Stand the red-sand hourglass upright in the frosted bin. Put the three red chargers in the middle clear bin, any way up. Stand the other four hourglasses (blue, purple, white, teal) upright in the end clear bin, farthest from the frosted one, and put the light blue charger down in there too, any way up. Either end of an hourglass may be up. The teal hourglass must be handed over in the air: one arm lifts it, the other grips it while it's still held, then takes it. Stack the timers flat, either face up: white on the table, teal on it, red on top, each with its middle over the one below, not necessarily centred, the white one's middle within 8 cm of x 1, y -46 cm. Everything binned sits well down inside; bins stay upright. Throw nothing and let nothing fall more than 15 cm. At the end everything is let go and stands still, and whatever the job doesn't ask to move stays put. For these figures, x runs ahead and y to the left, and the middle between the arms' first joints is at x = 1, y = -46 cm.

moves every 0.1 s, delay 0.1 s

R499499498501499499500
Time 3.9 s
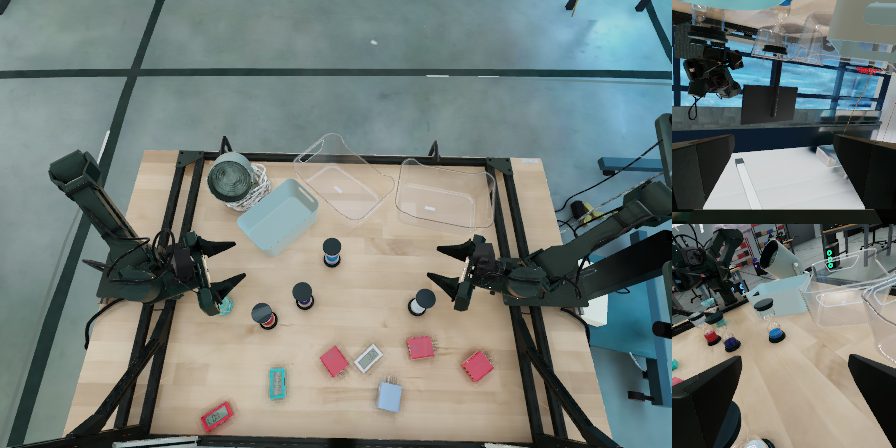C566 R556697318411526537544528586080 L451692319591506541459517589080

R495498494504496496500
R490496487507492492500
R486495480510488488500
R482495473514484484500
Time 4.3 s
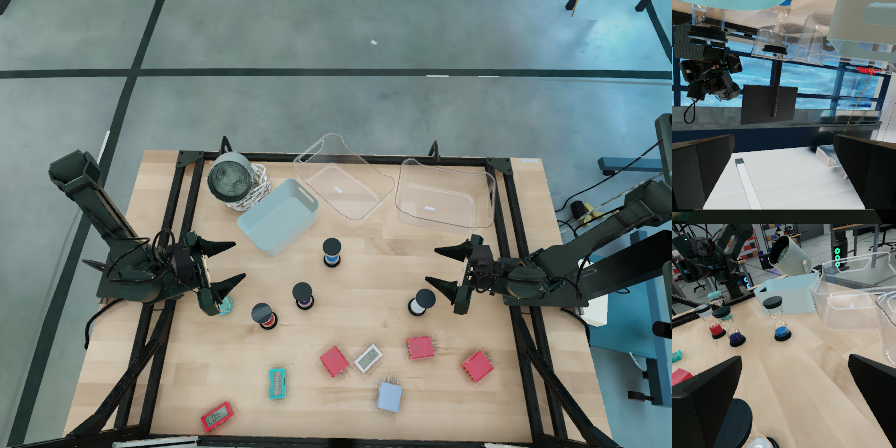C566 R554696315410530532539519590080 L451692319591506541459517589080

R479496467516481482500
R477498461518477480500
R477502457518474478500
R477505454518471478500
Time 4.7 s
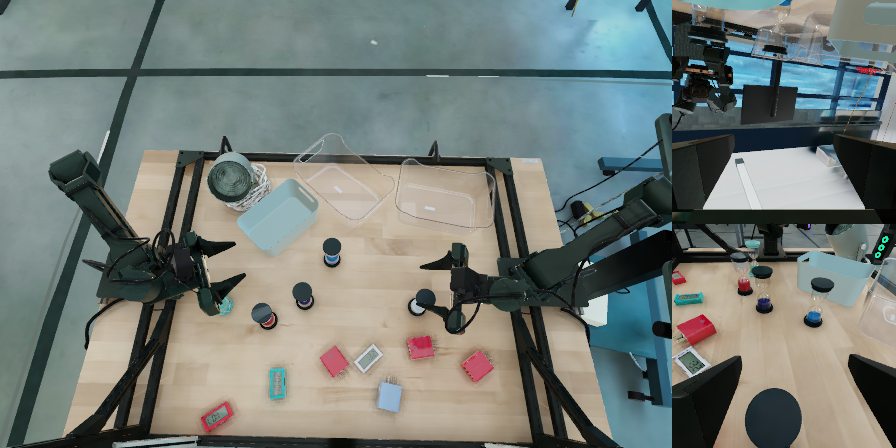C566 R545696300414549516512490599080 L451692319591506541459517589080

R477509452518469478500
R479512450517468478500
R482516450515466478500
R485519451512466479500
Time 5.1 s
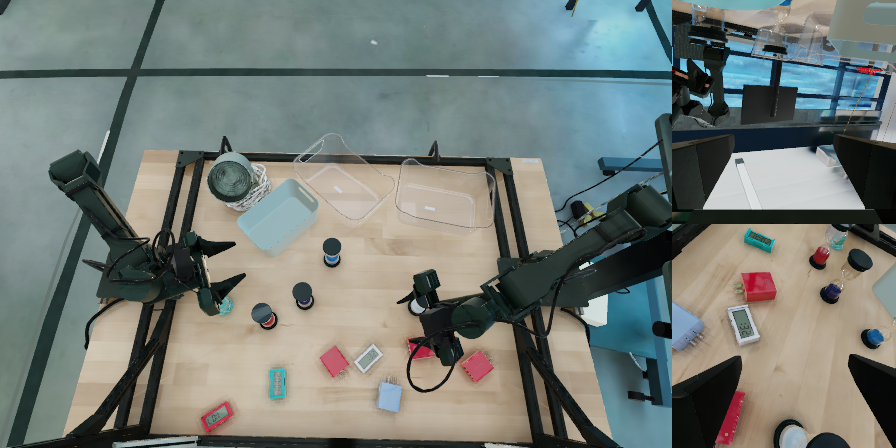C566 R537701280432573496464471588080 L451692319591506541459517589080

R487521453509467480500
R491523455507468481500
R494523458504469483500
R497522463501472485500
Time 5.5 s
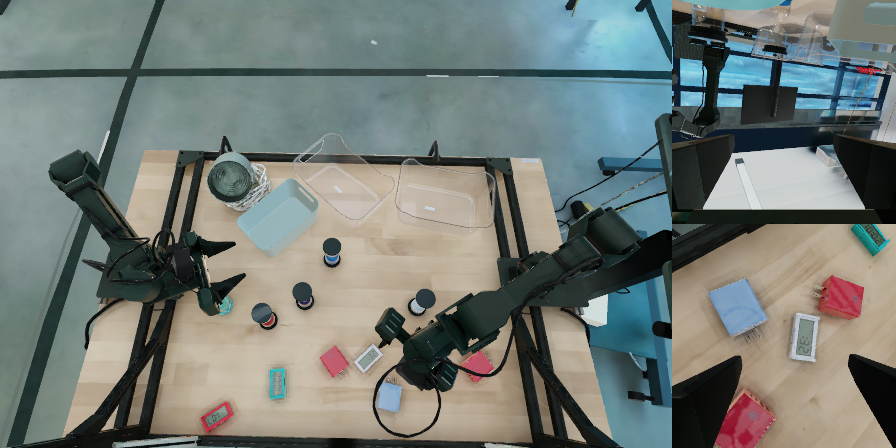C566 R534709262461590480422479558080 L451692319591506541459517589080

R499521468500476487500
R500518474499480489500
R500515479498483491500
R501511485498488494500
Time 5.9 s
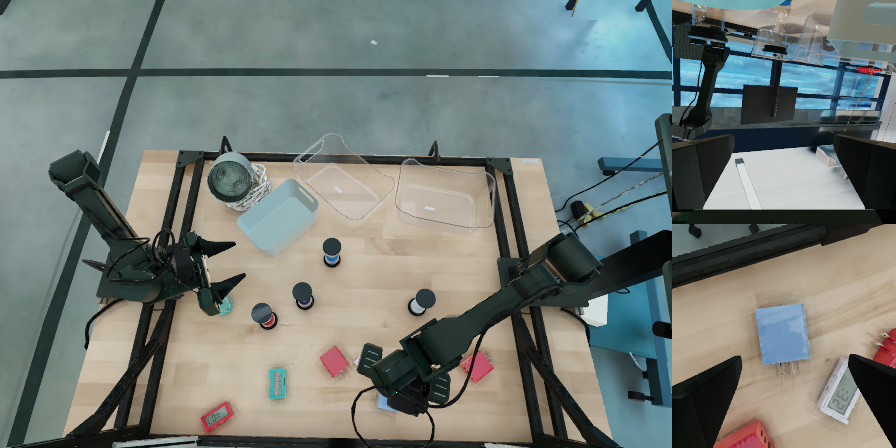C566 R534717250485594470405495530080 L451692319591506541459517589080

R501506492499493497500
R501503497
hold
hold
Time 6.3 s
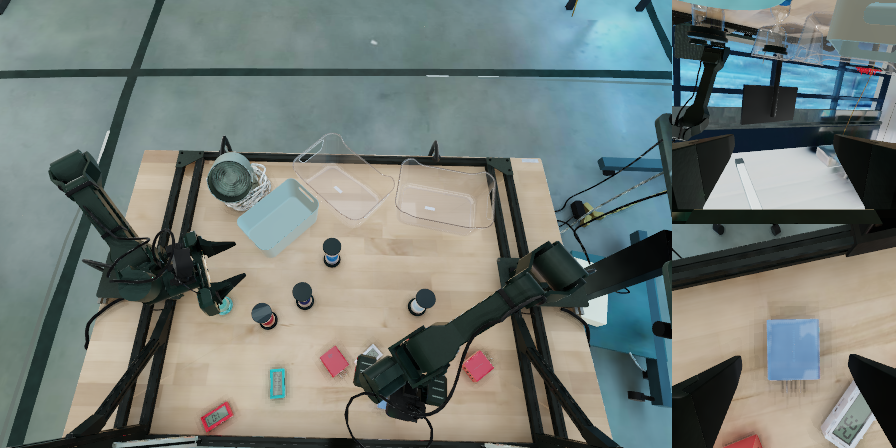C566 R534719248492594468402499522080 L451692319591506541459517589080

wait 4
R498508497
R497523491
R497528490
R499517495
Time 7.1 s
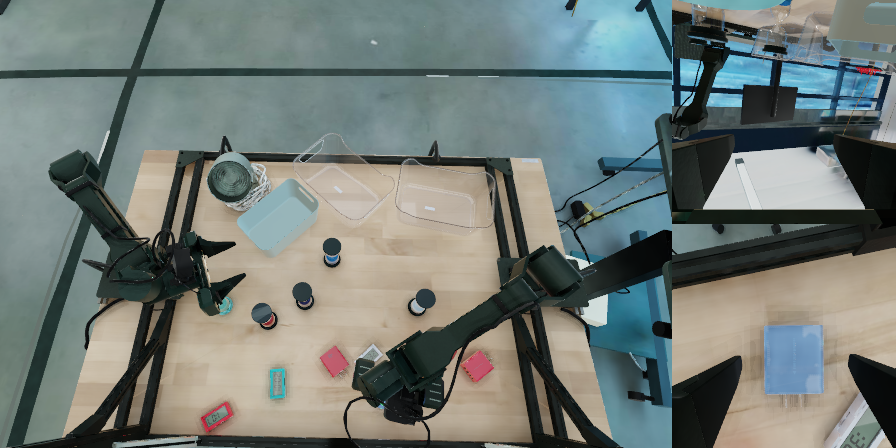C566 R533725246492594468402499521080 L451692319591506541459517589080

R500504499
hold
hold
hold
R500500501500500499460
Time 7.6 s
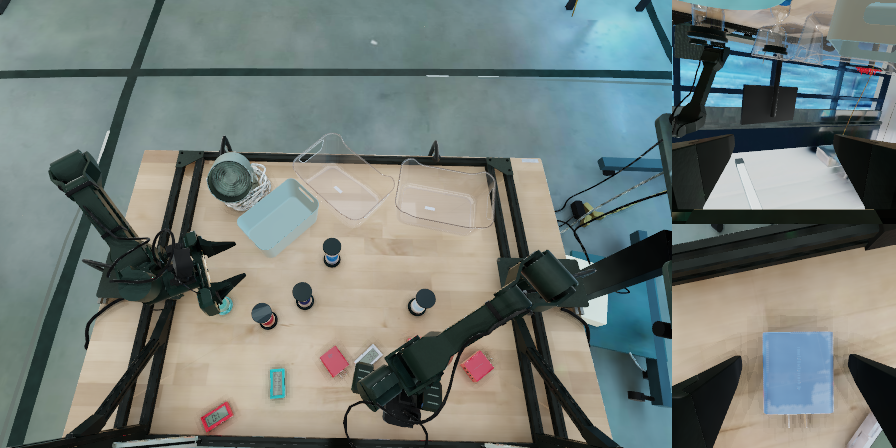C566 R533728245492594468402499521080 L451692319591506541459517589080

R500500501500500499460
R499500500500500500460
R500500499500500500460
R500500500500500500460
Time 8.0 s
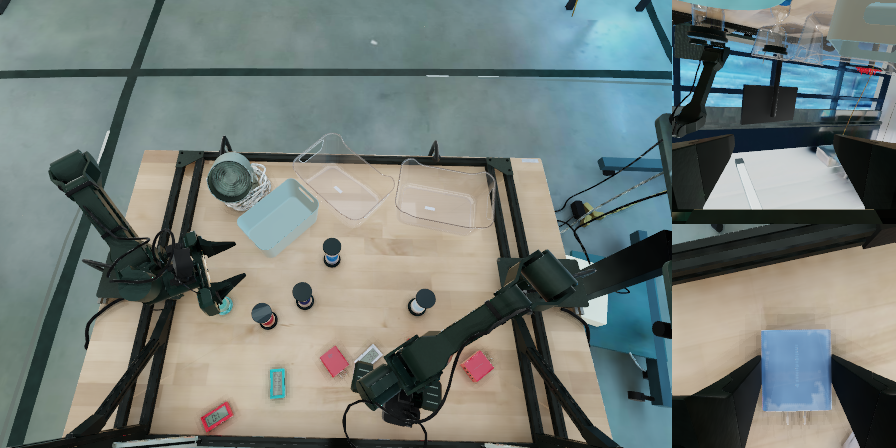C566 R533727245493594468402500522048 L451692319591506541459517589080

R500500500500500500460
R501501500500500500460
hold
hold
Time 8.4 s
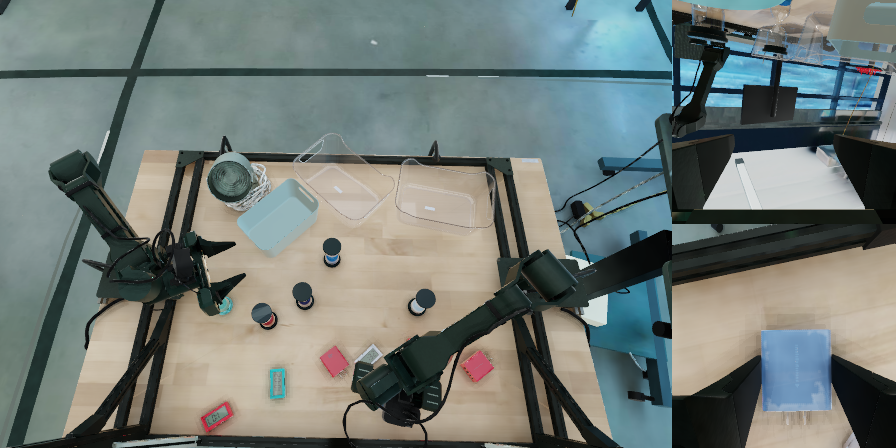C566 R533727245492594468402499522048 L451692319591506541459517589080

R500494500
R501488500
R499484500
R499483500
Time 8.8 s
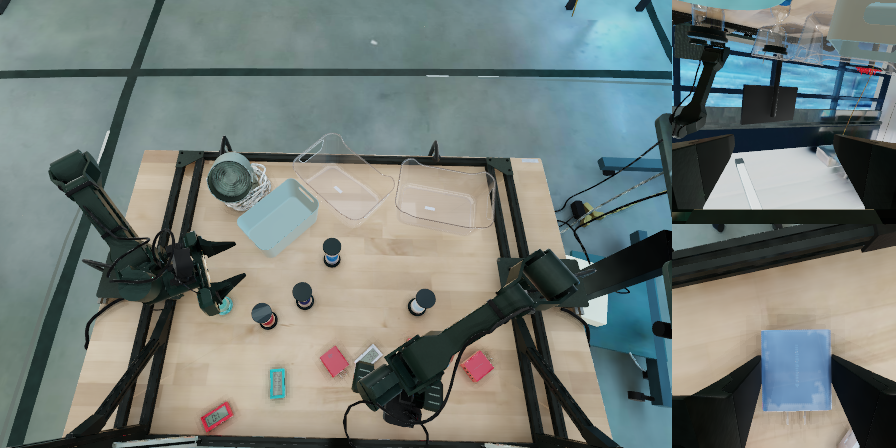C566 R533725245493594468402500521048 L451692319591506541459517589080

R499484500
R500484500
R500483500
R500486500
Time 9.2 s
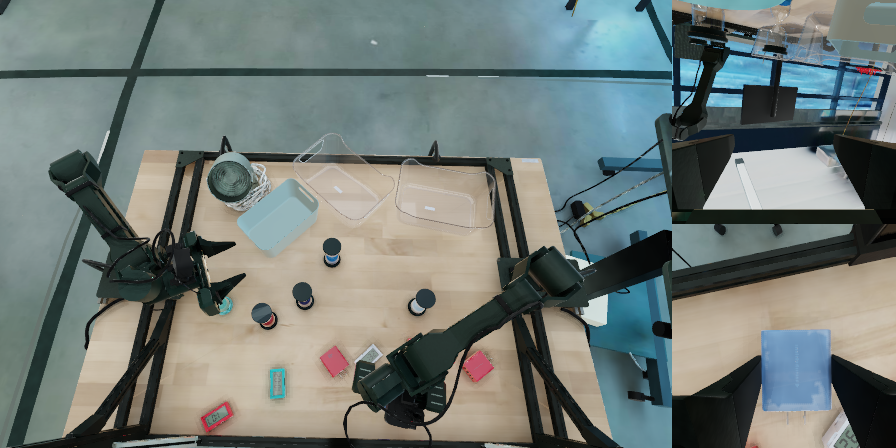C566 R533719245493594468402500521048 L451692319591506541459517589080

R500493499
R499497500
R499498500
R499498500
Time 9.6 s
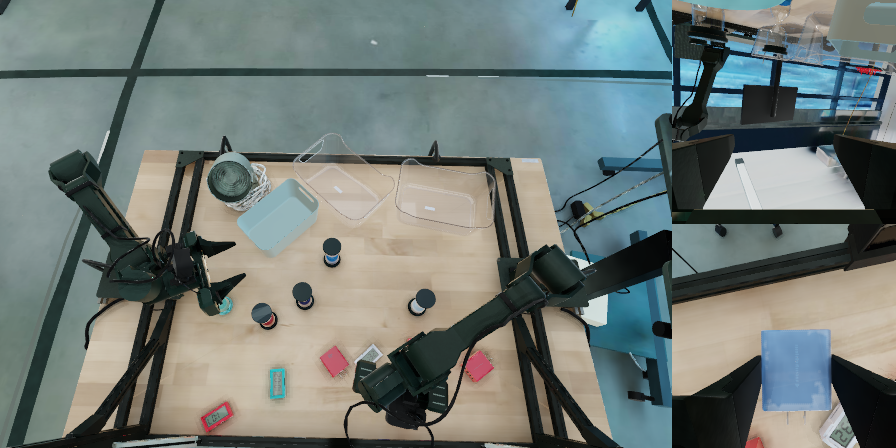C566 R533717245493594468402500522048 L451692319591506541459517589080

hold
R498498503500502500490
R492496516501507500490
R485492532501515499490
R479489551501524498490
R478487566502531498490
R481485579502537498490
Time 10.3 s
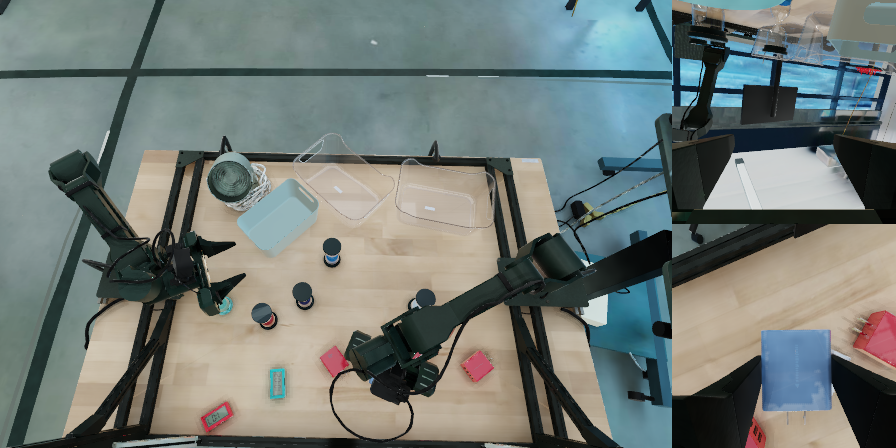C566 R527713260487595472411501545048 L451692319591506541459517589080

R486482591502542498490
R494481600501546498490
R505482604501549499490
R516482606501551499490
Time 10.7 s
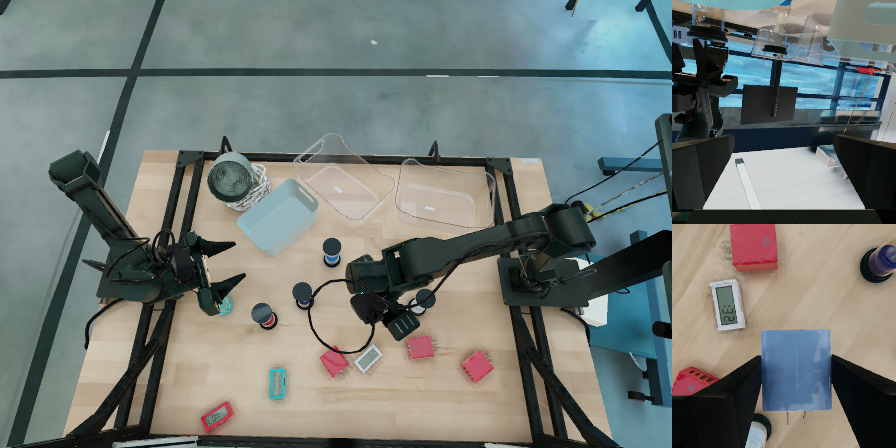C566 R521706296476596486452501588048 L451692319591506541459517589080

R528483603501553499490
R540483598501553500490
R550485590501552501490
R556486580501550502490
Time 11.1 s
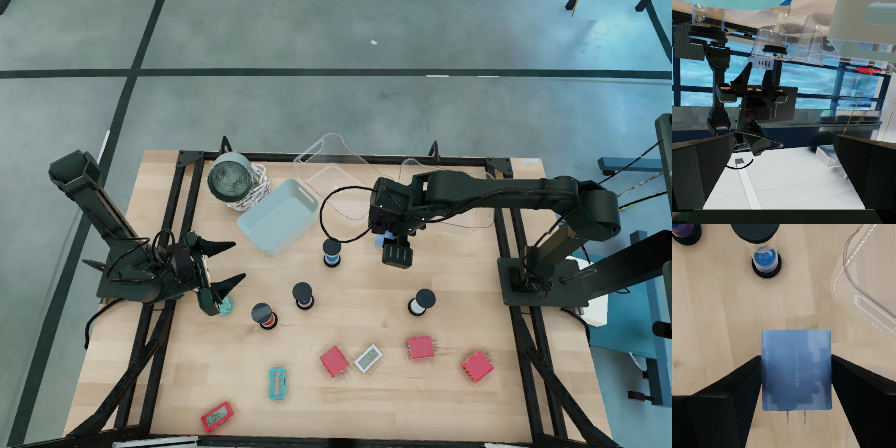C566 R532699337474596507523499597048 L451692319591506541459517589080

R560487568501548502490
R560489555501545502490
R557491544502540502490
R552493533502534502490
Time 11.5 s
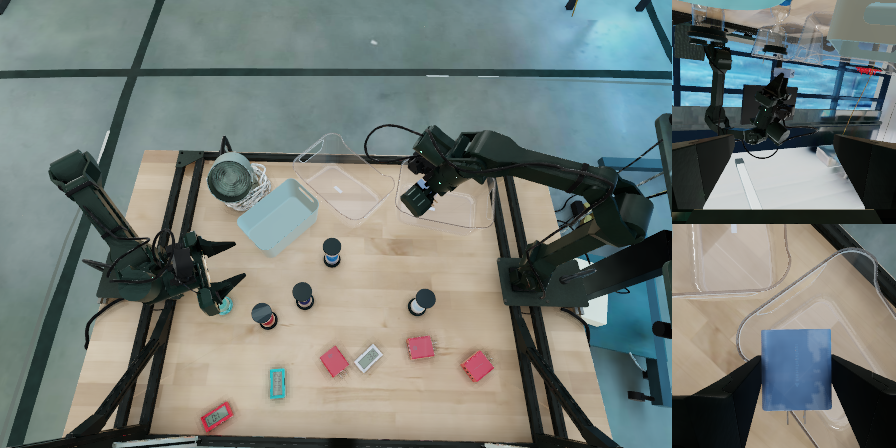C566 R555694364482595524578499563048 L451692319591506541459517589080

R543495523501528502490
R532496516501520502490
R520498509501512501490
R508499503501504500490
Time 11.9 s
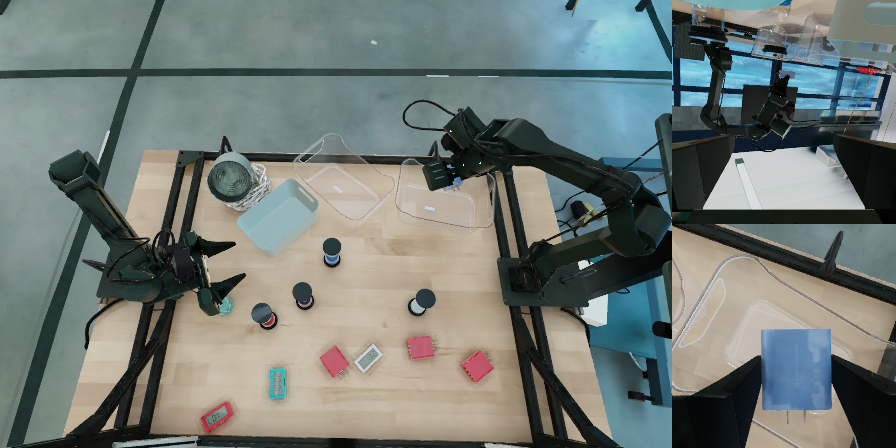C566 R571692374489595531595500532048 L451692319591506541459517589080

hold
hold
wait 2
R499504501
R497515503
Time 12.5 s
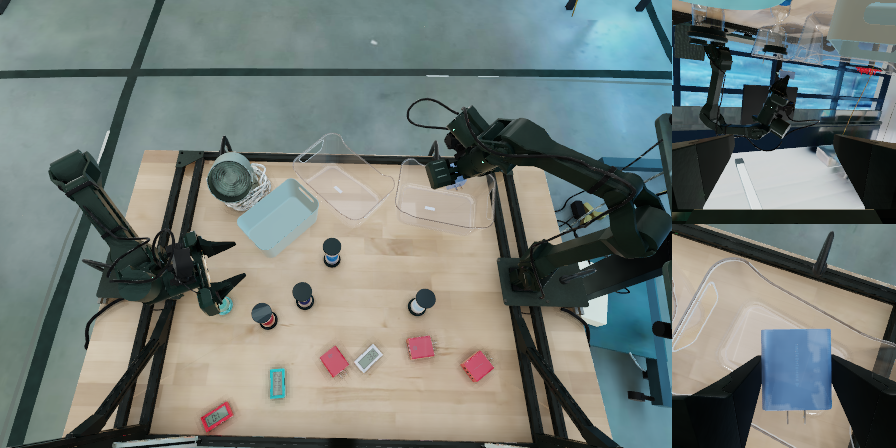C566 R572692374490594531595500530048 L451692319591506541459517589080

R495530505
R496543504
R498550503
R500550500
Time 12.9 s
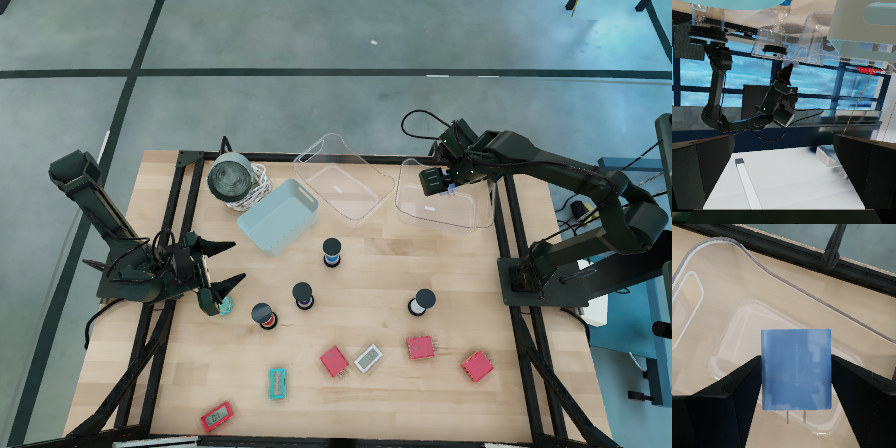C566 R571705376490594532595500530048 L451692319591506541459517589080

R503545498
R504536496
R503522497
R501509498
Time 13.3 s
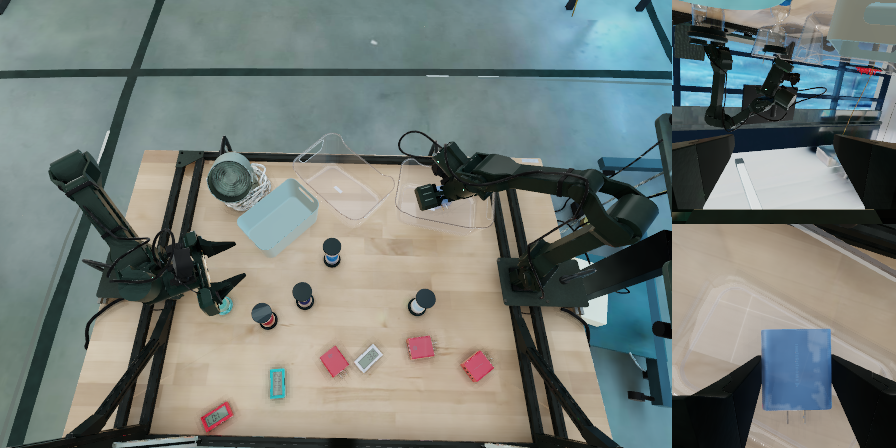C566 R572721375490594532595500530048 L451692319591506541459517589080

R500502500
hold
hold
hold
R499501499500500500526
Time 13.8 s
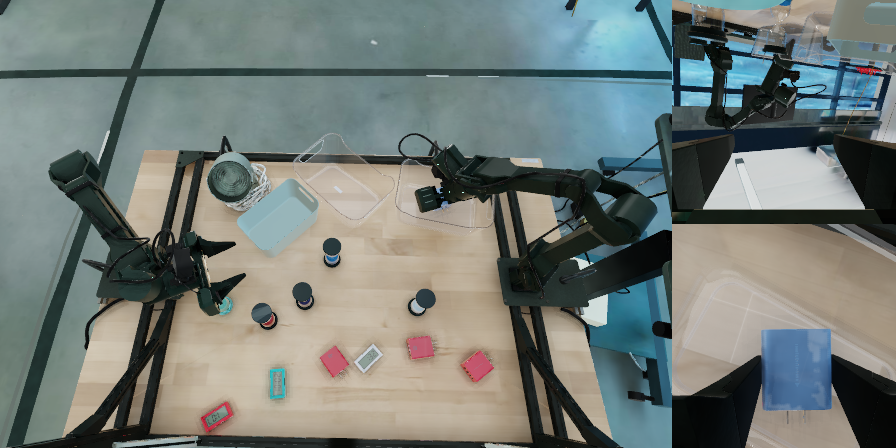C566 R572722374490594532595500530048 L451692319591506541459517589080

R500501500500500500526
R500500500500500500523
R500500500500500500505
hold
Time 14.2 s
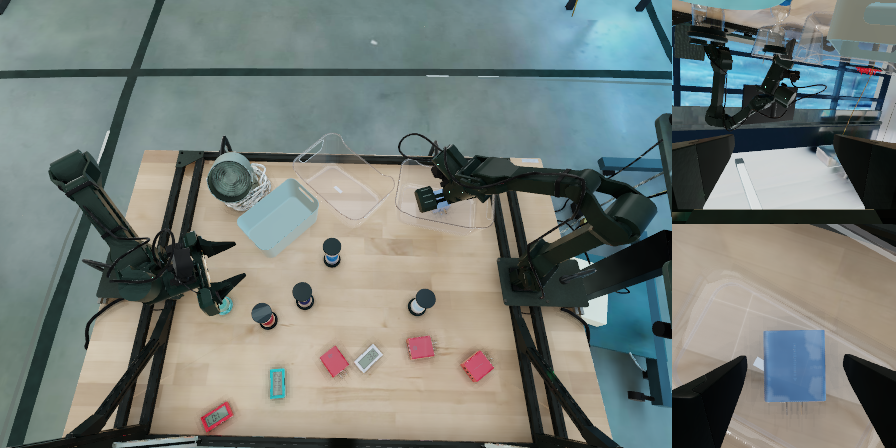C566 R572722375490594532595500530072 L451692319591506541459517589080

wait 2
R500494500
R500488499
R500485500
R500484500
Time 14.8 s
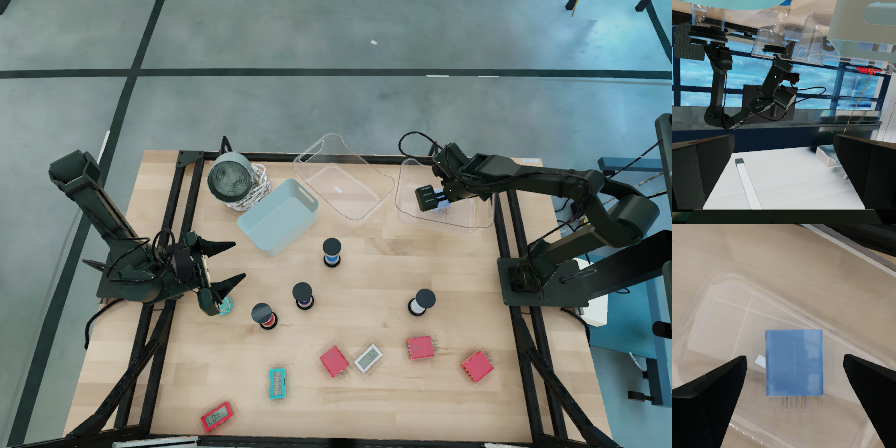C566 R572720374490594532595500530073 L451692319591506541459517589080

R500485500
R500488500
R500488500
R500486501
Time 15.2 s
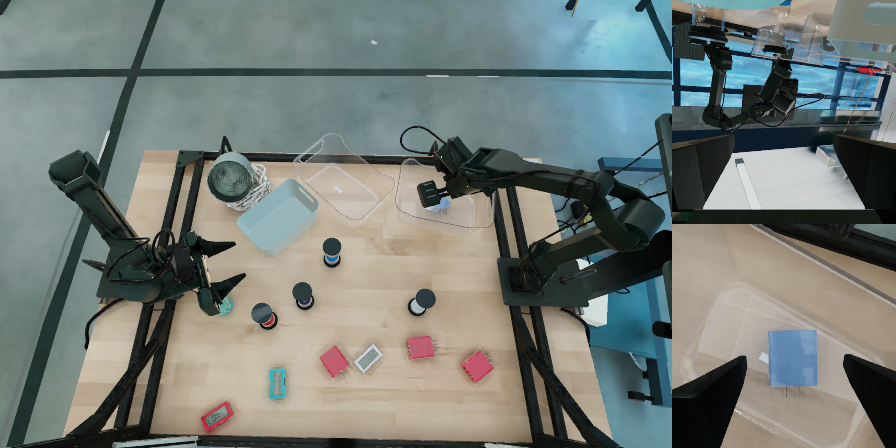C566 R572714374490594532595500530073 L451692319591506541459517589080

R500485500
R500485500
R500484500
R500488500
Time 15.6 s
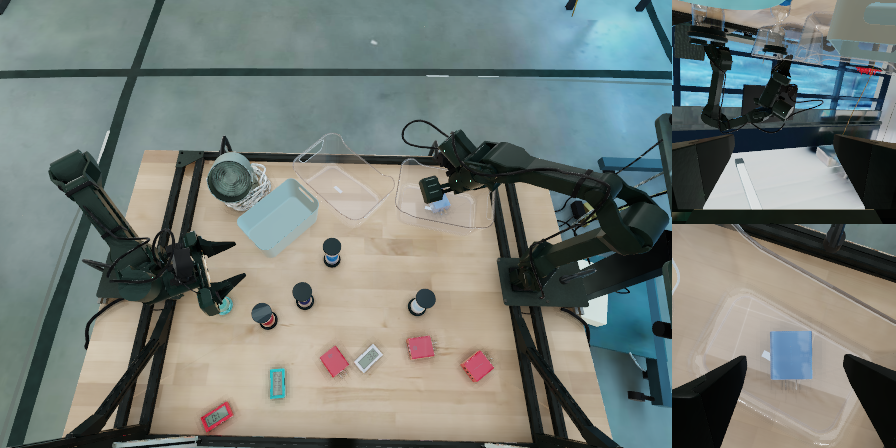C566 R572709374490594532595500530073 L451692319591506541459517589080

R500494500
hold
hold
hold
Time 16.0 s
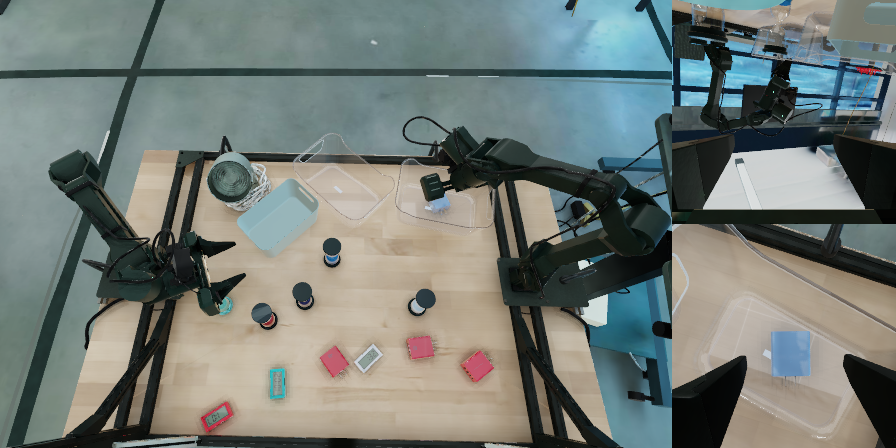C566 R572706374490594532595500530073 L451692319591506541459517589080

R496499496500497500500
R486499485499487501500
R473497468500474502500
R465496451500463502500
R461495435501454503500
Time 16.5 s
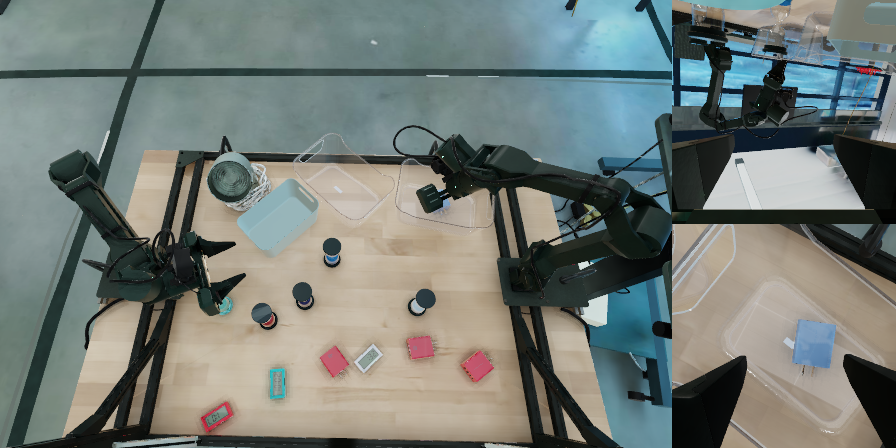C566 R565705365482594528585501552073 L451692319591506541459517589080

R465494424501447504500
R473494415502443505500
R483493413502443506500
R493493415502445507500
